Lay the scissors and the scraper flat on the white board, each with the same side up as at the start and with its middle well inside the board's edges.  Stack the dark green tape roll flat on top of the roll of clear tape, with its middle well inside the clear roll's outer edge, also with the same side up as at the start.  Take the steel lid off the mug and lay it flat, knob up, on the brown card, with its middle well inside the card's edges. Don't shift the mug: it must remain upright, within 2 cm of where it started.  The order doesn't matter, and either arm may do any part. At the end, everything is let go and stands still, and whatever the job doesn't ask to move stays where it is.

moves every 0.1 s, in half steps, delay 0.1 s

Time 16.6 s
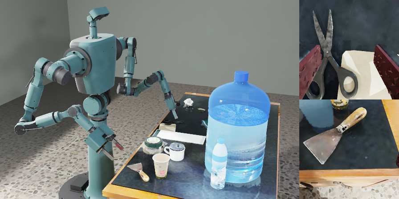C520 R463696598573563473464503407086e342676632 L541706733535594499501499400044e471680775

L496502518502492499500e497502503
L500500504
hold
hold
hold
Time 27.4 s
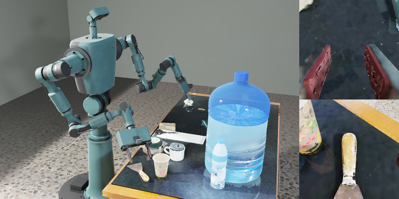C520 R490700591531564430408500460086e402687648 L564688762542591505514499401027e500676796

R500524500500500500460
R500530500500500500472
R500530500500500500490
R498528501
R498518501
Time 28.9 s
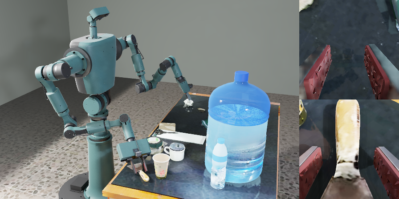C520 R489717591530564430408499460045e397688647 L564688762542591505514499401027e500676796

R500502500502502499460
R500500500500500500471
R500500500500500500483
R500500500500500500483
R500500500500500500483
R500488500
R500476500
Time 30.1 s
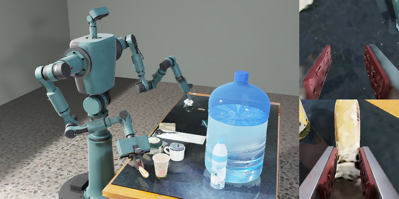C520 R489712590529565430408500461017e398688648 L564688762542591505514499401028e500676796

R502470499
R502472499
R500472500
R500472500
R500480500
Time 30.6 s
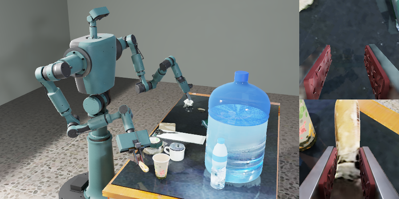C520 R489704590529565430408500461017e401688648 L564688762542591505514499401028e500676796

R502478499
R502474499
R500470500
R500472500
R502470499
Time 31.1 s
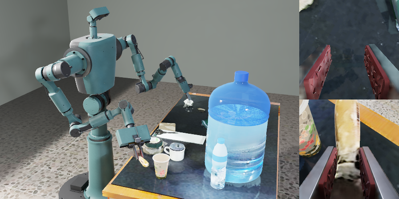C520 R489698590529565430408500461017e404687648 L564688762542591505514499401028e500676796

R501472502
R501480502
R500478500
R500472500
R502470499
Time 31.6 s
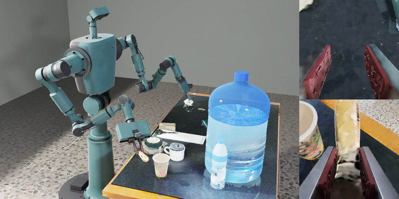C520 R489691590529565430408500461017e408686649 L564688762542591505514499401028e500676796

R502472499
R500484500
R500496500
hold
hold
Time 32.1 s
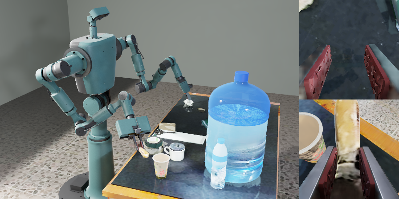C520 R489687590530565430408500461017e411685648 L564688762542591505514499401028e500676796

R521498511500492500490e506498498
R579496546499476496490e519494495
R643496599495454493490e537488495
R689498654495436491490e551480494
R699506700497426492490e563474492
R687518730497420497490e569466492
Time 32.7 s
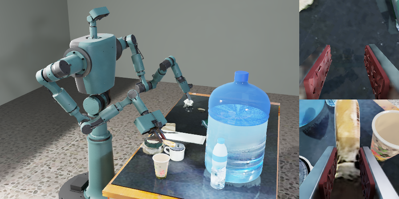C520 R522687616557561445430502429017e419682647 L564688762542591505514499401028e500676796

R656536739496422500490e572462493
R617552721497432503490e568458494
R582564683498444507490e564456496
R559564638498456507490e554458497
R540556592500468506490e544464499
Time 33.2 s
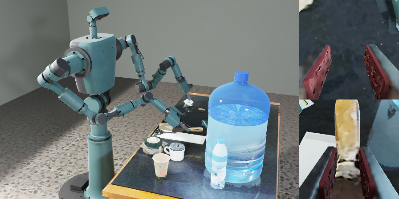C520 R556701672577563488485500401017e436672646 L564688762542591505514499401028e500676796

R528542554500480504490e532472499
R516524526499490503490e519482499
R507508508e508492499
hold
hold
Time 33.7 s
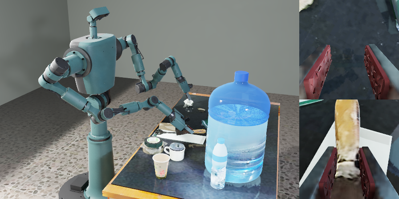C520 R561708682576565499498500400017e443667646 L564688762542591505514499401028e500676796

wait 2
R500510504
R500522506
R502528506
R501522504
R499516503
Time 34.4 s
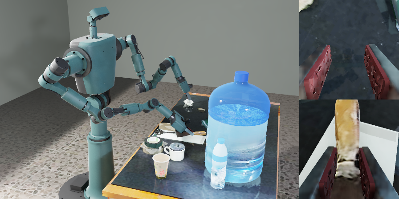C520 R561712683576565498498500400017e443666647 L564688762542591505514499401028e500676796

R499516503
R501514502
R500510500
R500506500500498500528
R500502500500498500528
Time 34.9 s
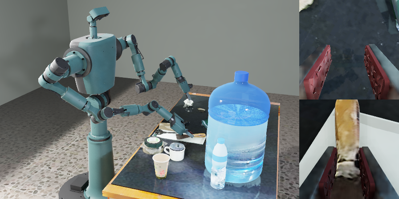C520 R561716684576565499499500400020e442667648 L564688762542591505514499401028e500676796

R500500500500500500521
hold
hold
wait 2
R500488500
R500476500
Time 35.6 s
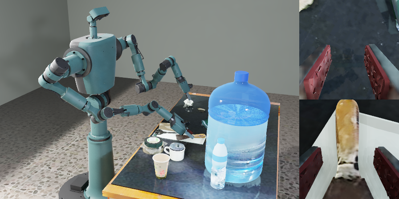C520 R561715684576565499499500400044e442667648 L564688762542591505514499401028e500676796

R500474500
R500478500
R500478500
R500474500
R502470499
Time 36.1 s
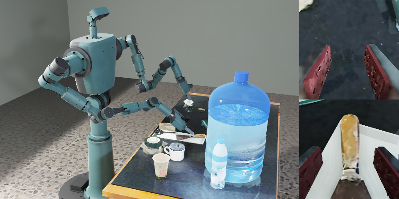C520 R561709685576565500500500400044e443666647 L564688762542591505514499401028e500676796

R502478499
R500490500
hold
hold
hold
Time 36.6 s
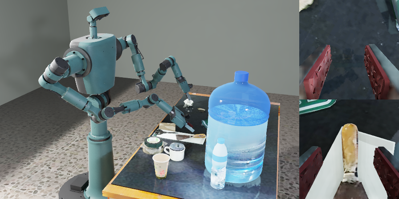C520 R561705685576565500500500400044e444666646 L564688762542591505514499401028e500676796

R499496492500502500500e499500498
R499484468501508502500e500500496
R496472437500518506500e504498494
R491462412500526511500e506496493
R482456394501530515500e505498492
R469456381504532518500e505498490
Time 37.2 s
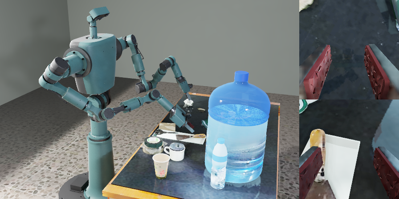C520 R560699669571569488484499401044e444666644 L564688762542591505514499401028e500676796

R454458374507534519500e504500488
R443466378508534521500e505500490
R431474389508532523500e505498492
R429480405511528524500e504498494
R434486424511522519500e504498494
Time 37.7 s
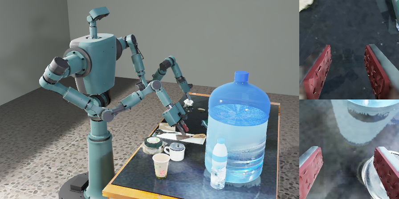C520 R545690638550583475456499410044e445666642 L564688762542591505514499401028e500676796

R447492447510518516500e500500496
R467496469507510508500e501500497
R490498489e500500500
hold
hold
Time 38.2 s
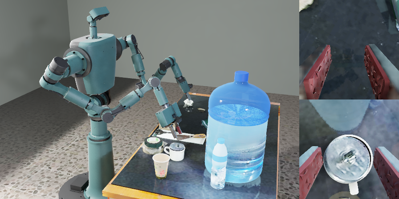C520 R535688628540588475447500415044e446666641 L564688762542591505514499401028e500676796

hold
hold
R498512501500500500490
R499524503501500502490
R499528503
R499528503
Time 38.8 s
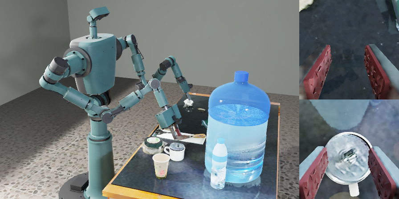C520 R535691628539589476447500415034e445667641 L564688762542591505514499401028e500676796

R499520503
R499520503
R501526502
R499530503
R499520503
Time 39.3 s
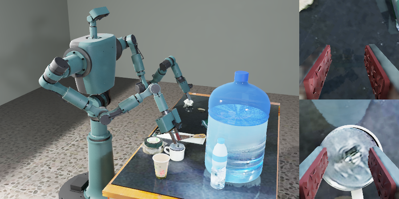C520 R535698629539589476447500415034e443669642 L564688762542591505514499401028e500676796

R500514500
R500512500
R500508500498502501466
R500502500498502501466
R500500500500500500480
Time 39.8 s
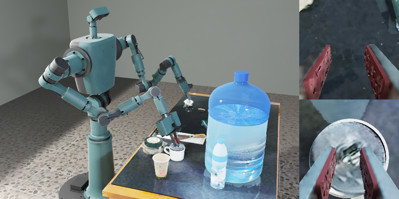C520 R535701629538589475446499416014e441670642 L564688762542591505514499401028e500676796

R500500500502500499493
R500500500500500500494
R500500500500500500494
R501488502
R499476503
R500470500
R500474500
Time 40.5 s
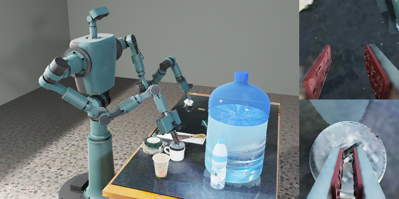C520 R535698629539589475446499416007e442669642 L564688762542591505514499401028e500676796

R501474502
R501472502
R502472499
R502474499
R500486500
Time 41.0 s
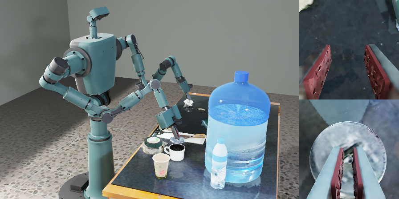C520 R535691629539589475446499416007e445667642 L564688762542591505514499401028e500676796

hold
hold
hold
R506502517500494500493e501498504
R520504561499482498494e502496512
R529510619497466497494e502492523
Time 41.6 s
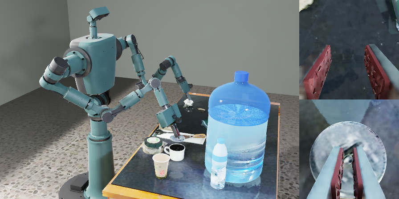C520 R536690632540589476449500414007e446666643 L564688762542591505514499401028e500676796

R530516670497454497494e503488531
R519524702499446498493e504484539
R500532721500442500493e502482546
R481540726500442500493e501480549
R462542714501446502494e498482548
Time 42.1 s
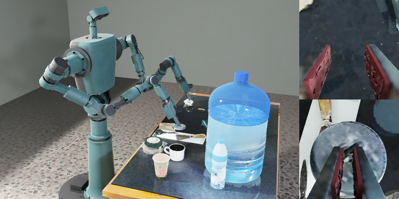C520 R541696682548588496494499400007e446662652 L564688762542591505514499401028e500676796

R450542682501454504494e498482546
R448540649501462502494e496484540
R455532608499474503494e496488529
R471518562501486502494e498492518
R490506521e498498507
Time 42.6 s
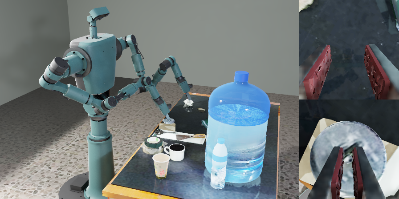C520 R529706722544589513529500404007e446658662 L564688762542591505514499401028e500676796

hold
hold
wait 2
R499512498
R500524494
R499528492
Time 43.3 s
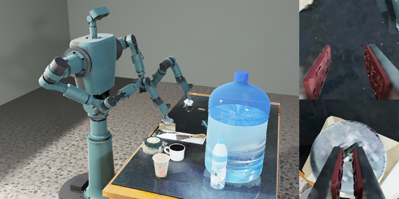C520 R528709723544589514530501404007e445659662 L564688762542591505514499401028e500676796

R499524492
R500520494
R499518496498498501494
R499514498
R500510500
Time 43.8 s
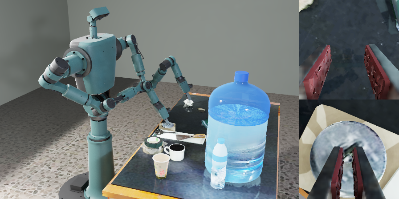C520 R528713722544589514530500405007e444660661 L564688762542591505514499401028e500676796

R500504500500500500527
R500502500500500500527
R500500500500500500519
hold
hold
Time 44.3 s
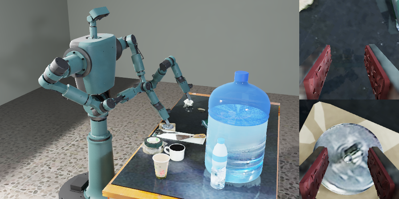C520 R528714722544589514530500405033e444660661 L564688762542591505514499401028e500676796

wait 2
R500488500
R500476500
R501472502
R501478502
R501478502
